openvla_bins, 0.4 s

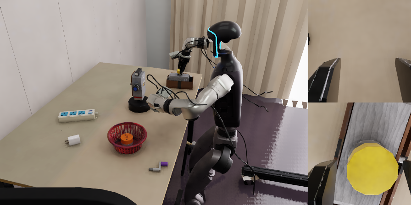R 161 -199 1596, -25 85 47, -9 -51 86, 53. L 40 25 1258, 24 19 95, 81 49 -31, 45. Camera 756, 0 -86 -51

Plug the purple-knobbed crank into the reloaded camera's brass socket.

133 110 118 128 128 128 169 126 148 101 108 135 158 138
